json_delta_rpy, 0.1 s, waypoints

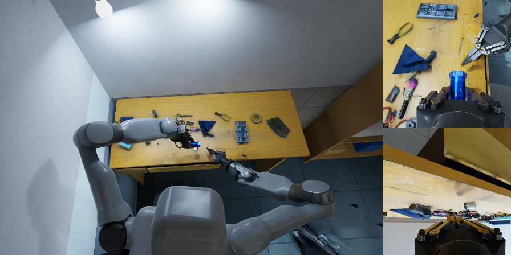R 469 -112 43, 63 67 -39, -72 69 1, 3. L 472 -29 100, 9 -49 -87, -98 -18 0, 32. Camera 29 -40 1289, 42 2 -91, 7 -100 0

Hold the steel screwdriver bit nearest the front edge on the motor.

{"right": {"position": {"x": 8.6, "y": -69.9, "z": 7.6}, "rotation": {"roll": 0.0, "pitch": -1.0, "yaw": -1.0}, "grip": 0.00}, "left": {"position": {"x": -3.3, "y": -49.4, "z": -7.6}, "rotation": {"roll": 0.0, "pitch": 0.1, "yaw": -0.1}, "grip": 0.00}}
